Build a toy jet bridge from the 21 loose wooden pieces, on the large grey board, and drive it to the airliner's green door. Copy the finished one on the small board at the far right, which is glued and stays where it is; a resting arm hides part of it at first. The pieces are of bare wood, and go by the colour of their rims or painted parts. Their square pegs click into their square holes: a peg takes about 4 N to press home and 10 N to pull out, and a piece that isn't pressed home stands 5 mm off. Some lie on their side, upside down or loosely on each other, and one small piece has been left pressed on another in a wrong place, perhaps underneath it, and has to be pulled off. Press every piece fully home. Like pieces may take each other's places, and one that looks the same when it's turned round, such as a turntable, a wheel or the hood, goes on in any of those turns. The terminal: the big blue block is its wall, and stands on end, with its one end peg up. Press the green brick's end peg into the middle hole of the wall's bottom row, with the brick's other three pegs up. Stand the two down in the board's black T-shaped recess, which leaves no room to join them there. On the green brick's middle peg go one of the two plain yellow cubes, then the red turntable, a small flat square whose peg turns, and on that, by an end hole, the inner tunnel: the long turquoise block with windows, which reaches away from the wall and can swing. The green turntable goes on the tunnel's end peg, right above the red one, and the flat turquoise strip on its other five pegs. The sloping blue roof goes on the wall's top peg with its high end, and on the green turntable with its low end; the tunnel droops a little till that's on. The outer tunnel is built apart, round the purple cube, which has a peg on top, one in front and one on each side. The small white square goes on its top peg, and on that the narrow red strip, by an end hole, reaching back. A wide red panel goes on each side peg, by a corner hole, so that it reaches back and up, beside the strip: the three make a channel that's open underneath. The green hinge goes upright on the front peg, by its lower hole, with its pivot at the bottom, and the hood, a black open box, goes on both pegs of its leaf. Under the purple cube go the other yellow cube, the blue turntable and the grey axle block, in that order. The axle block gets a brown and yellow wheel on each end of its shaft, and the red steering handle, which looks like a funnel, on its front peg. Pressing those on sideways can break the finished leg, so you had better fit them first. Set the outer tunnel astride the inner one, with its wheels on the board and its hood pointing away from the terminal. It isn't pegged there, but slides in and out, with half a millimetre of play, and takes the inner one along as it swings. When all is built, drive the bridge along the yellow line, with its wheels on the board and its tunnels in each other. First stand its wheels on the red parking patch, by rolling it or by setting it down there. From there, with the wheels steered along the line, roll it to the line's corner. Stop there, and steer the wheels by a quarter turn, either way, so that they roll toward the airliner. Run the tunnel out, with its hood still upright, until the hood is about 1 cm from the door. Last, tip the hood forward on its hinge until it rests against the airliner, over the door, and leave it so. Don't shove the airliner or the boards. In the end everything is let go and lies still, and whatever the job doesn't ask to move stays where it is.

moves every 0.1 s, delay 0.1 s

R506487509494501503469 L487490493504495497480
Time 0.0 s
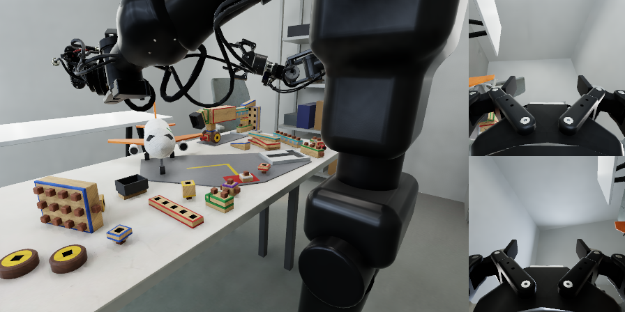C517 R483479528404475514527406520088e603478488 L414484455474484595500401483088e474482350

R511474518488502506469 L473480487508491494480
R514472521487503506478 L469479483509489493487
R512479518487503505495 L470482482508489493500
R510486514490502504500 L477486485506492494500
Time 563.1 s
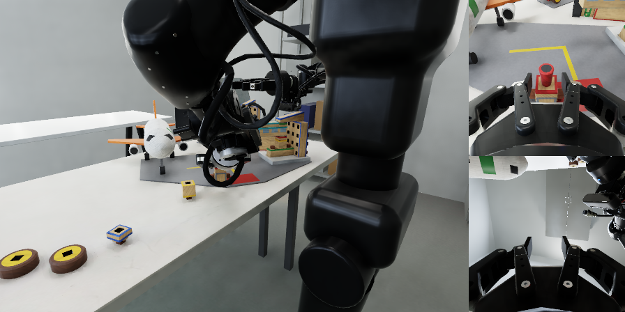C517 R497506437416504445445498583048e613480487 L490555432483551584598497521050e480488325

L497478484499499500500
L489486479495497497507
L484489473493496495507
L478487470493495495505
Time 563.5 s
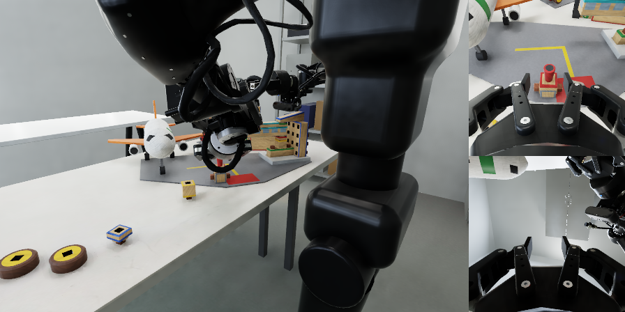C517 R497506437417504445445498583048e613480487 L487550424483556581597494525055e478481319

L479491469492494495500
L477494469492492496500
L478496470492492497500e503480482
L478498469492491497500
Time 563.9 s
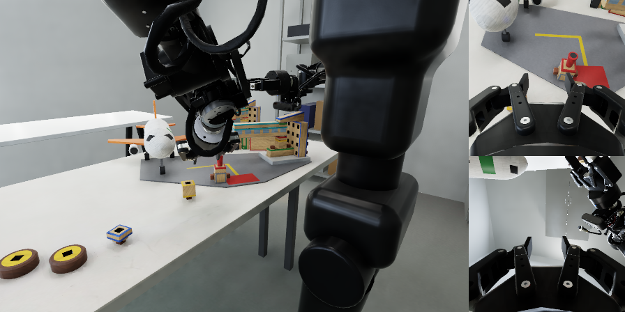C517 R497506437417504445445498583048e613480487 L478548413479566572593491535056e477471312

L479500467492490496500
L481501471493491497500
L480500472494490498500
L479501469494488498500
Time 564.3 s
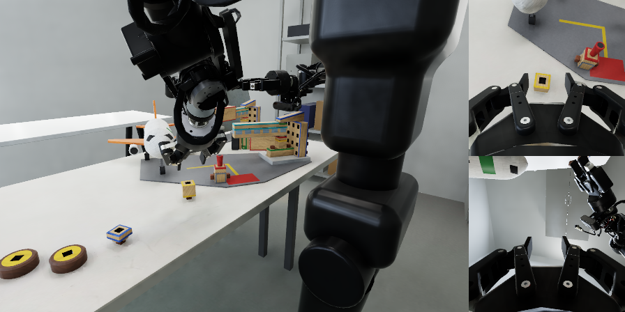C517 R497506437417504445445498583048e613480487 L469548400473575560586490551056e479464306

L482501473494489498500
L482501473494489498500
L481500471494487498500
L484500475495490499500
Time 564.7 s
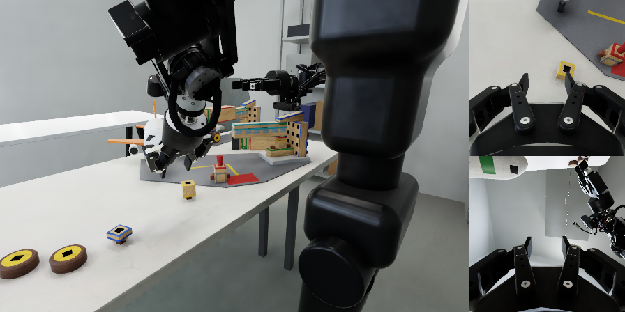C517 R497506437417504445445498583048e613480487 L462549390467580550577492564056e480459304

L485501475496489499500
L482502470495486499500
L486502477496490499500
L487502478497489499500
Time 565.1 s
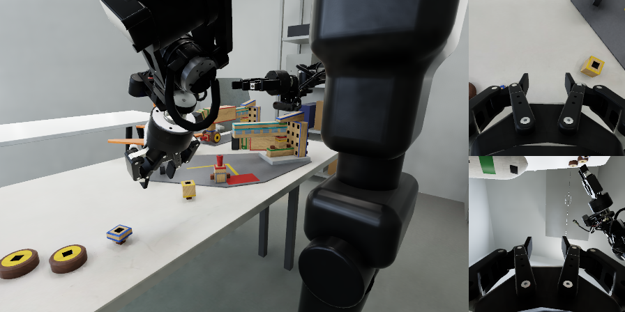C517 R497506437417504445445498583048e613480487 L456550380461583540566495575056e481456302

L484504471496485499500
L487504477497489500500
L489505480498491500500
L489506479498489499500
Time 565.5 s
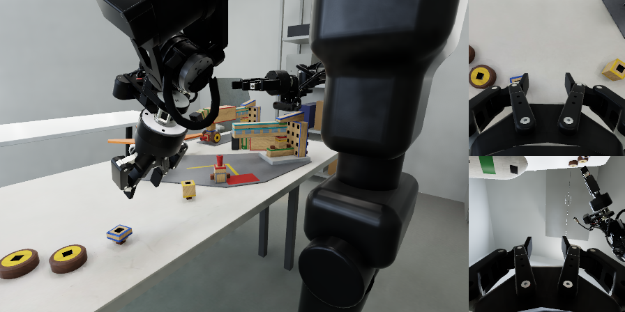C517 R497506437417504445445498583048e613480487 L451552371457585530553497584056e481455301

L489506478497489499500
L492503486498493500500
L494505490499495500500
L495507491499495500500
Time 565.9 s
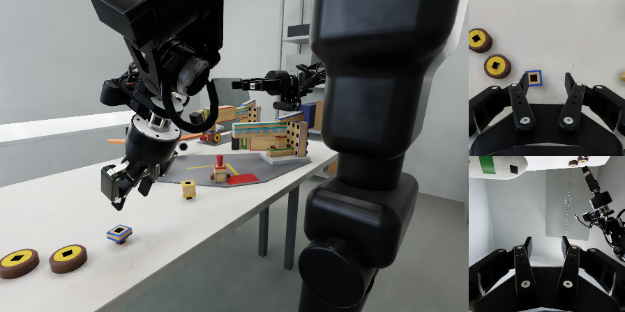C517 R497506437417504445445498583048e613479487 L447554365455586523543499590056e482455300

L497508492499496499500
Re497496502 L498507494499497499500
Re497496502 L498507495499497500500
L498507495500497500500e496500505
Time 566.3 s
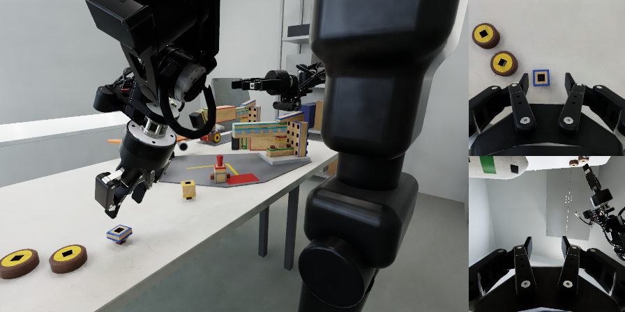C517 R497506437416504445445498584048e612479488 L445556362454586519539500592056e481456301

L499507494500497499500e496499505
L496503496
L497501499
hold
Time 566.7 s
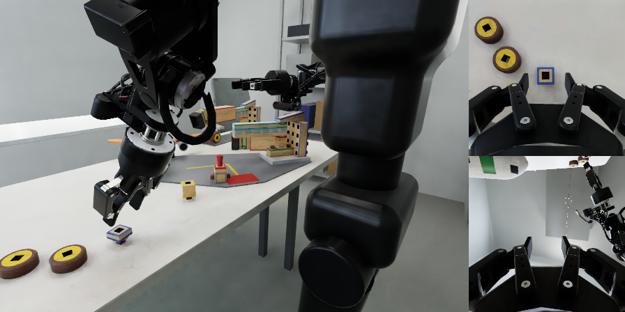C517 R497506437417504445445498583048e612479488 L445558360454587518537500593056e481456302

hold
hold
hold
L497509501500499500500
L495516501
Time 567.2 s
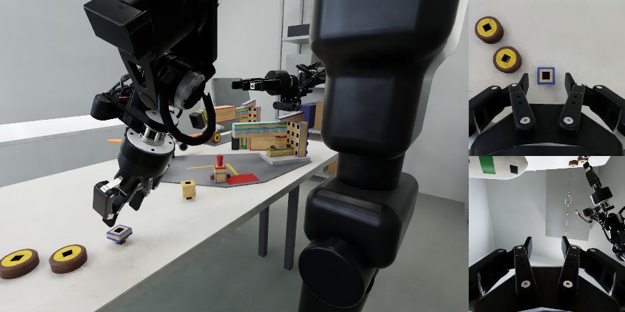C517 R497506437417504445445498583048e612479488 L444560360454587518536500593056e480457302

L497515502
L498513501
L498511501
L499510501
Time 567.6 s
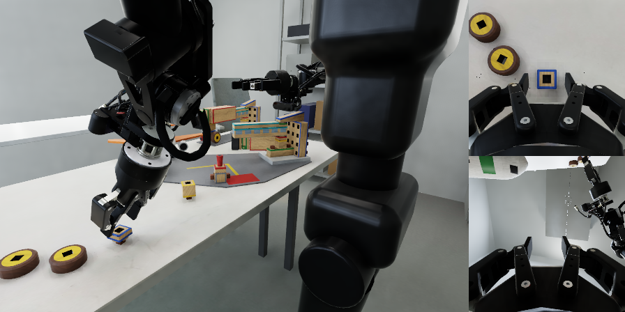C517 R497506437417504445445498583048e612478488 L443565361454587518536500593056e480461304

L500508501
L500506501
L500506500e495501506
L499507500e495502507
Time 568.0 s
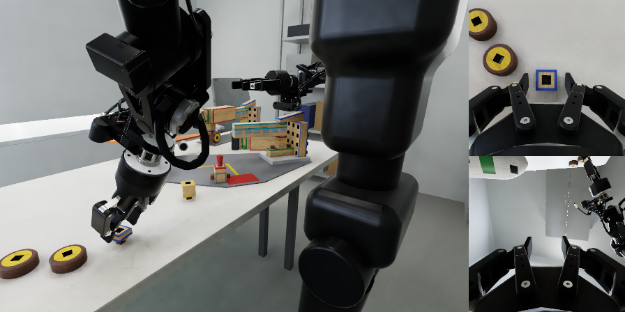C517 R497506437417504445445498583048e612478488 L443568361454587517536500593056e479463305

L497506502
L498503502
L500502501500500500460
L500500501500500500460
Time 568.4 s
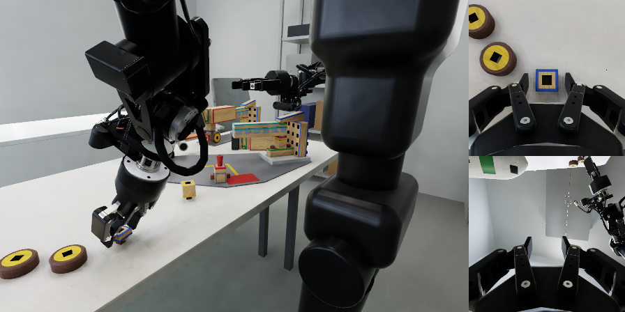C517 R497506437417504445445498583048e612478488 L442569361454587518536500593038e478464306

L500500500500500500460
L500500500500500500469
L500500500500500500469
L500500500500500500469
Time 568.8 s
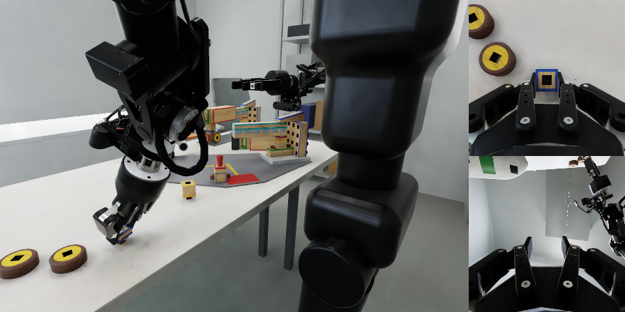C517 R497506437417504445445498583048e611479488 L442569361454587518536500593031e478462306

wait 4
R494501496 L501485502
R487501491 L502470504501501499490
R488501490 L499471505
R489500490 L503479514504502498490
R487501490 L510484526507505494490
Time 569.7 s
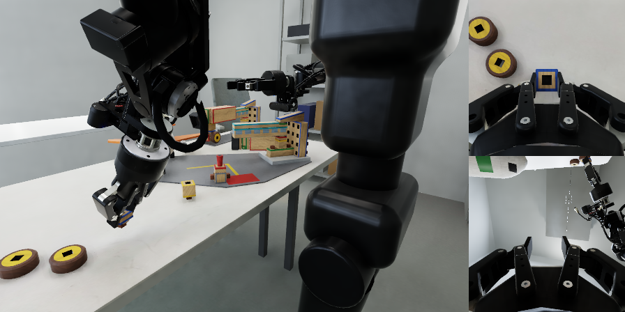C517 R492506435416504446445498584048e608480487 L444560364457588521537497593031e479457304

R486500489 L511483531509506493490
R492500493 L511483530509506494490
R498501496 L512483530509506494490
R500501498 L512484529508505494490
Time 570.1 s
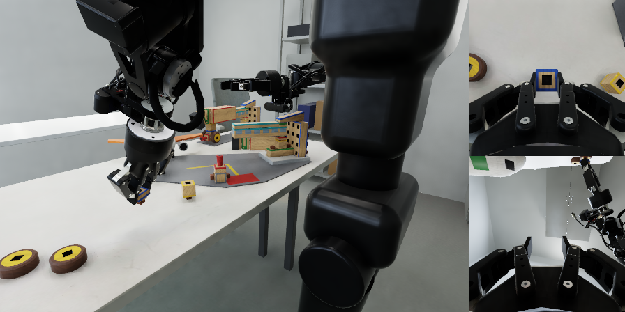C517 R489506432416504445445498584048e605482486 L450554377469588535544481588031e479455304

L512483529509505494490
L514482530509506493490
L512482529508506493490
L511481529509505494490
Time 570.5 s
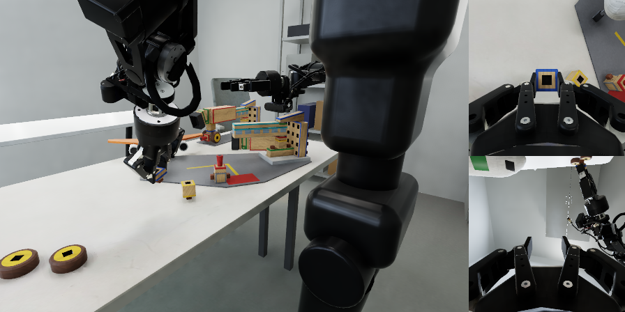C517 R489506432416504445445498584048e605482486 L457547389481586547548466581031e478454305

L512480529510505494490
L514481529509506493490
L514480529509506494490
L514479529509505494490
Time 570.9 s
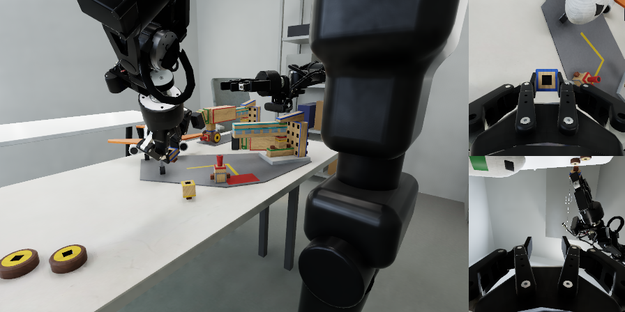C517 R489506432416504445445498584048e605482486 L463539401493580559550451572031e477454306

L514479528509505493490
L514478528509505493490
L514478527509505493490
L514478527509506493490
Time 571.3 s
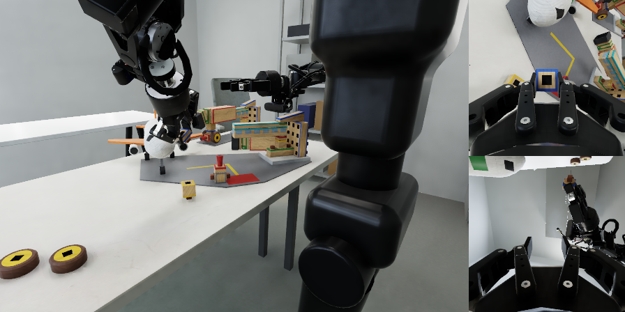C517 R489506432416504445445498583048e605482486 L470529413508571570549436560031e475456309

L514477527509506493490
L514475527509505493490
L514475526509505493490
L514475525509505493490
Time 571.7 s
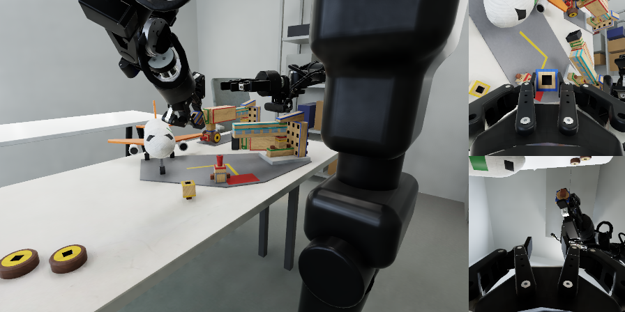C517 R489506432416504445445498583048e605482486 L475521422519562576546426549031e474458312

L514476525509505493490
L513478522508505494490
L509484516506503496490
L507487512505502497490
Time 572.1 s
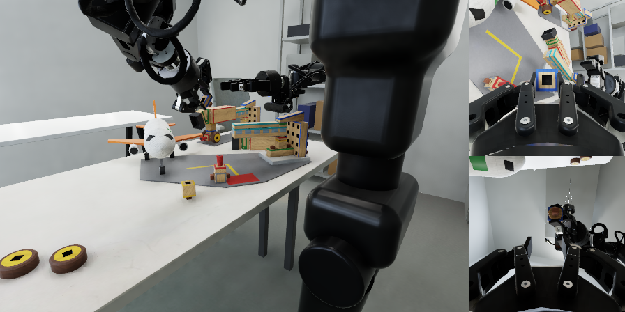C517 R489506432416504445445498583048e605482486 L481512430529551581542417538031e472461316

L506488511504502497490
L506488510504503497490
L505490509504502497490
L504492507503501498490
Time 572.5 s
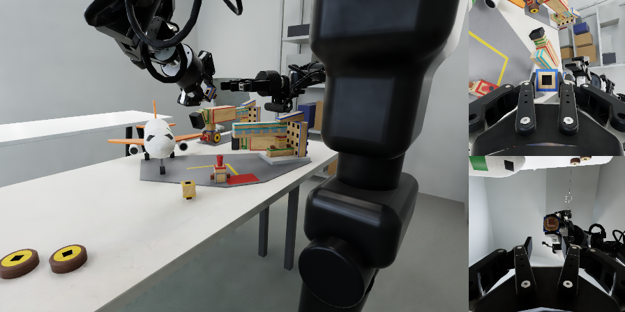C517 R489506432416504445445498583048e605482486 L483508433533546582539414533031e471461318

L503493505502501498490e498497505
L503493505502501498490
L502494505502501499490
L503494506502501499490
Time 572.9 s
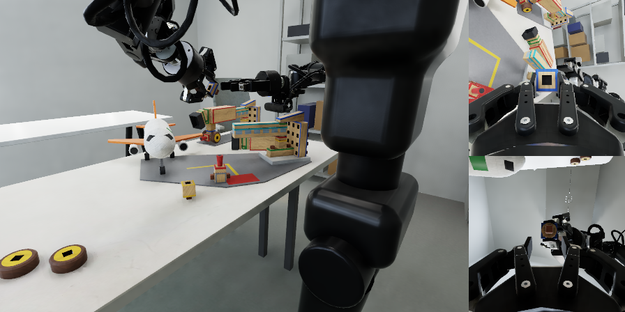C517 R489506432416504445445498583048e605482486 L484505435535543583538412530031e471461319

L502496504
L501498502
hold
hold
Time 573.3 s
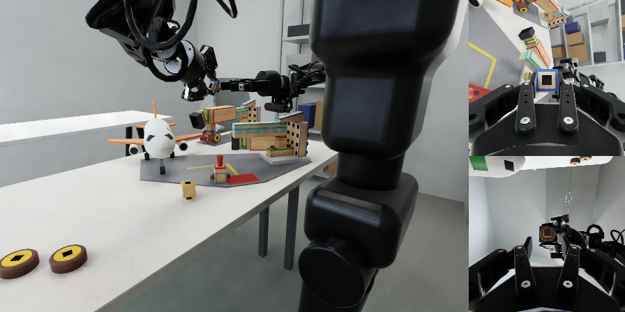C517 R489506432416504445445498583048e604482486 L485505436535542583537412529031e471462320

hold
R492501496500499500500
R486502492
R487501492
R490501493
R491501495501499500500
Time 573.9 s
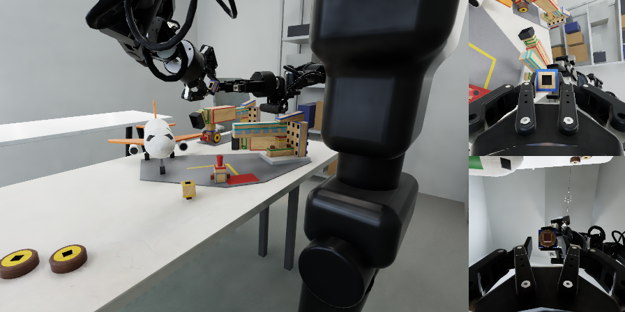C517 R484507429417504444444498583048e600484485 L485505436535542583537412529031e471462320

R492501495
R493501496
R496501497
R496500498
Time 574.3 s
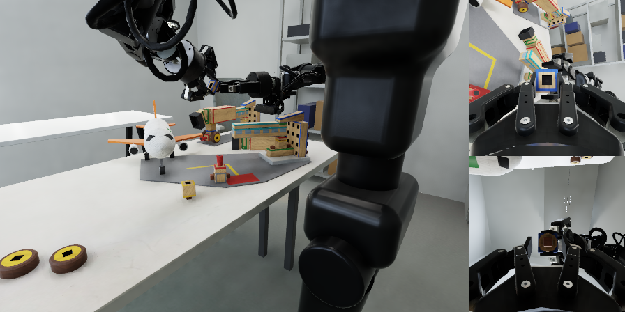C517 R482507427417504444444497582048e597484484 L485505436535542583537412529031e471462320

R494501497
R493501496
R496501498500500501460
R499500500500500501460
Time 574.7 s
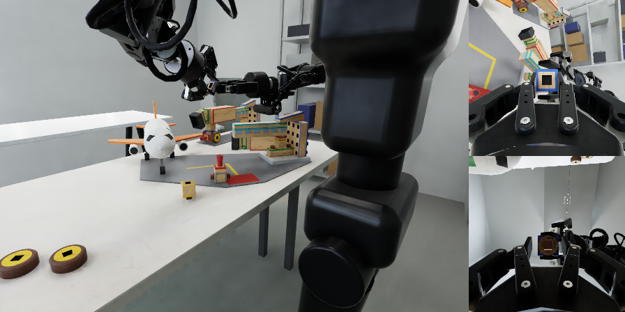C517 R480507426417503444444497583037e595485484 L485505436535542583537412529031e471462320

R500501500500500500463
R500501502500500499469
R500501502500500500469
R500501501500500500469
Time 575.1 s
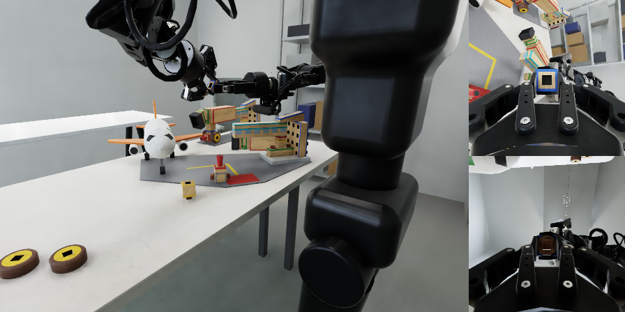C517 R480507426418503443443497582031e595485483 L484505436535542583537412529031e471462320

R499501501
hold
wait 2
L501499500500501500520
L502498500501501499520
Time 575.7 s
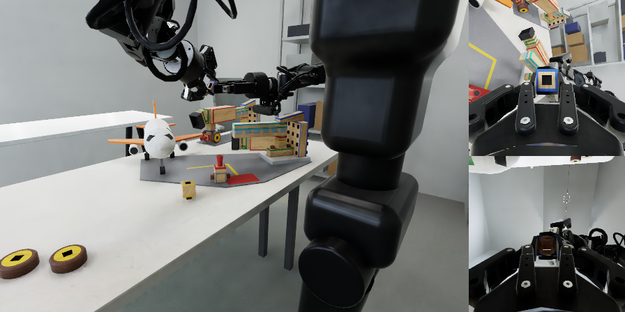C517 R480508426418503443443497582031e595484484 L485504436536542583537412528039e471462320

R502501502507498501490 L502498500501501499518
R505501500513495503490 L499501500500500500505
R505501502516495504490 L493499486499500501507
R505501502515496503490 L487495473498500502507
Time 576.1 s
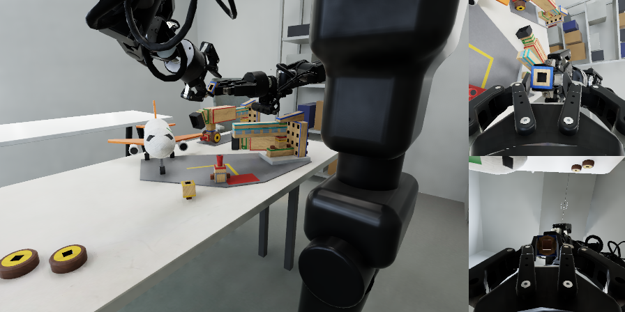C517 R481510427420511441440481578031e595482485 L485503433538542583537411527054e471460318

R504500502511497502490 L485496475498499502505
R504499502509498502490 L491514485497499506500
R504501503510498502490 L498531490494501510500
R505501504511498503490 L501538490493501510500
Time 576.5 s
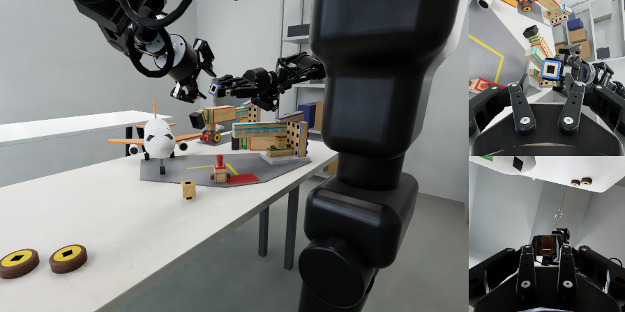C517 R482511429421518441438468572031e595478487 L482510427533550580547418532056e472458315

R503499502507498502490 L500523495496501506500
R504499503508498502490 L501524495496501507500
R505500504511498502490 L499532495495502511500
R505500506511498503490 L502537493494502510500
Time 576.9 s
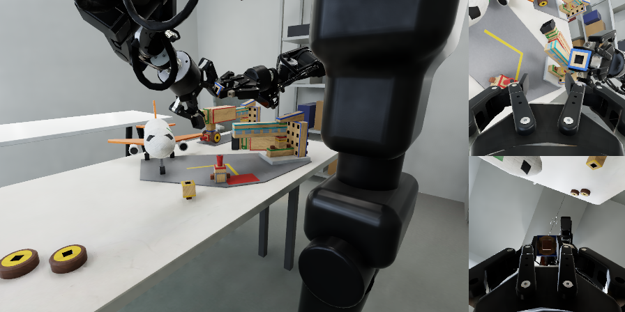C517 R484512431422523442438459567031e596476488 L482519425529558576556425535056e472460315

R503499503506499502490 L501536494495502511500
L500537494495503514500
R501499498 L501530495496502511500
R501499498 L501529496497503512500
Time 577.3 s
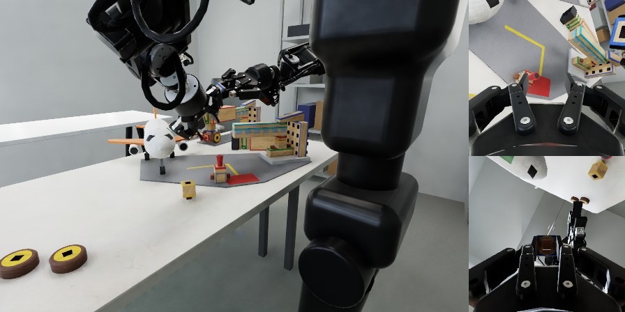C517 R484512432422525443438455564031e596474489 L483533423521567572569438537056e472464317

R501499498 L500534496498504516500
L502534498499504518500
L504530500500504518500
L505522503502503517500
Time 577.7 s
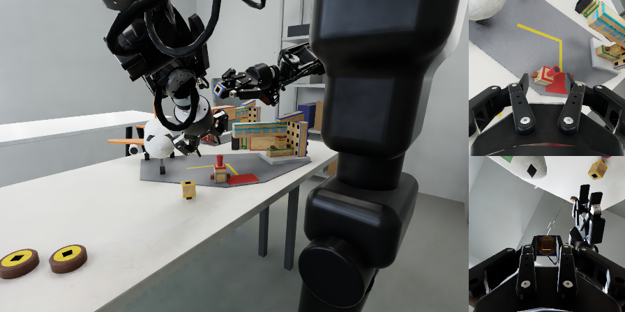C517 R484511432422525443438454564031e596474489 L483546422507571570585460533056e473469319

L505518505503503517500
L507512507505503517500
L509508509507503516500
L510504510507503514500
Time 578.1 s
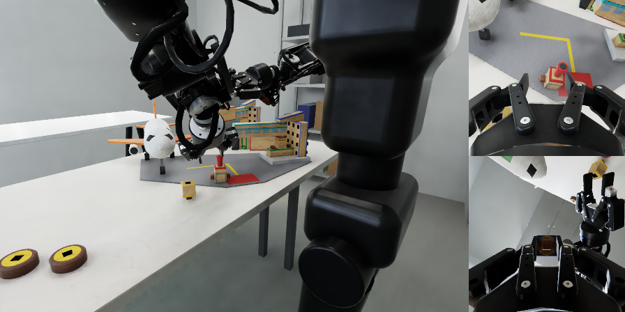C517 R484511432422525443438454564031e596474489 L485550425492565576595481526056e474475321

L509501509506502511500
L507499508505501509500
L505500504503500505500
L505501504503500504500
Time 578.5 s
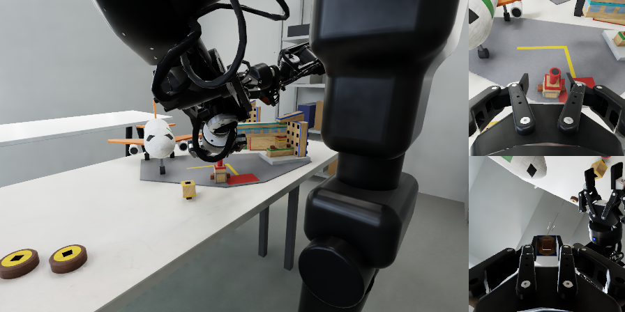C517 R484511432422525443438454564031e596474489 L488549428485557581597492523056e476480323

L504502504504500505500
L505504504504501505500
L504504504504500505500
L502503503503500503500
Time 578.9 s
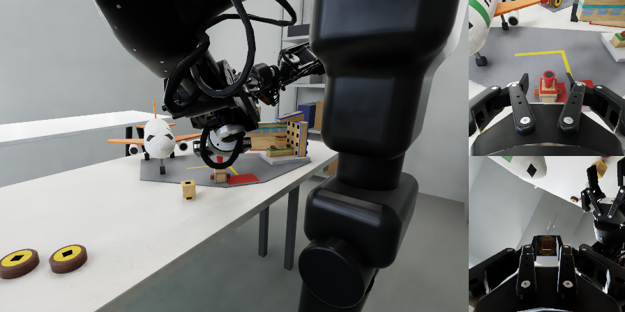C517 R484511432422525443438454564031e596474489 L490550430482551584598498522056e477483324

L502503501
Le504504496
Le504504496
L498501499
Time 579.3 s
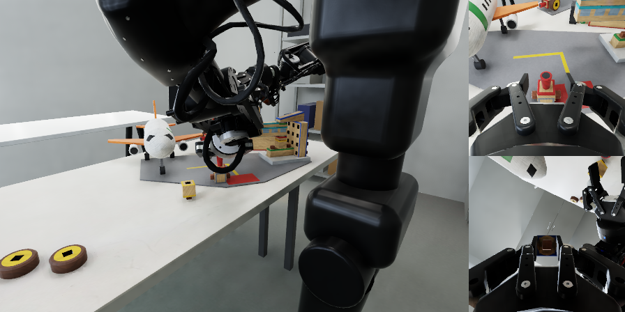C517 R484511432422525443438454564031e596474489 L490550430483550585598498521056e478484324

L498501499
hold
hold
hold
hold
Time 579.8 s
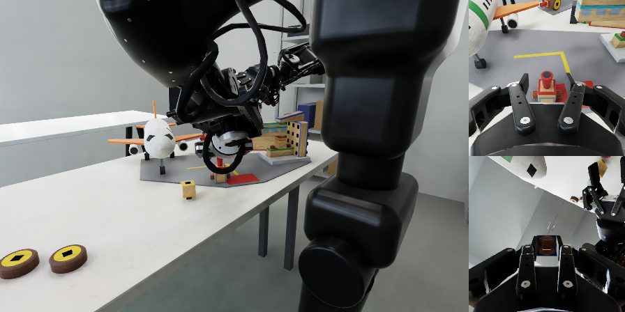C517 R484511432422525443438454564031e596474489 L490550430482550585598498522056e478485324

hold
L499508504
L499514508
L500513508
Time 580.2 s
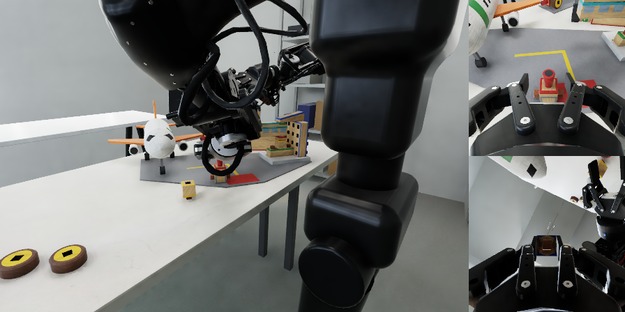C517 R484511432422525443438454564031e596474489 L489553431482551584598498522056e479486325

L501510507
L500509506
L501508506
L501507505
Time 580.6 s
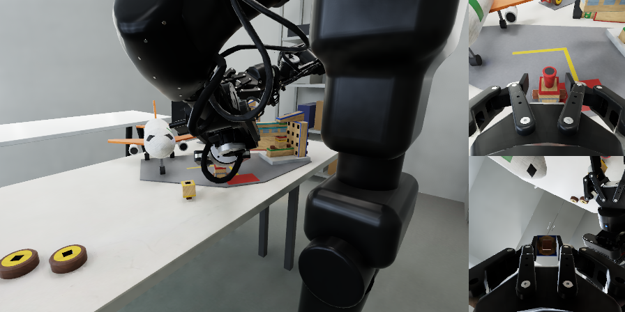C517 R484511432422525443438454564031e596474489 L488557434482550584598498522056e480489327

L502504503
L502504503e505507500
L501506504e506508501
L500507504
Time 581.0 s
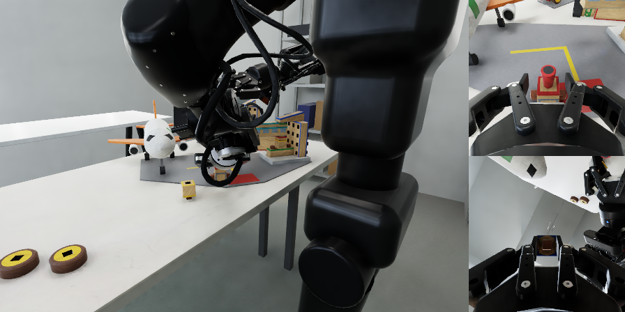C517 R484511432422525443438454564031e596474489 L489559435482550585598498522056e481491328

L501504502500499500460
L501500501500499500460
L501499501500500500460
L501499501500500500469
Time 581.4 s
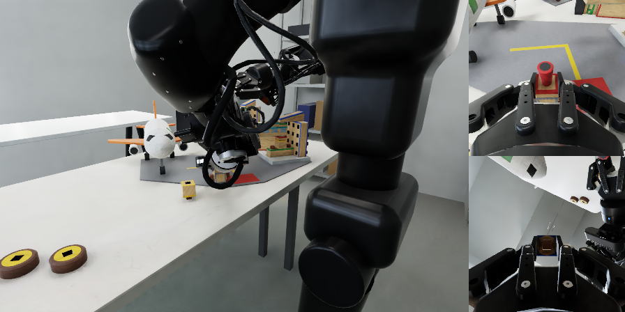C517 R484511432422525443438454564031e596474489 L489560435481551584597499522032e482492329

L501499501500500500469
L501499501500500499469
hold
hold
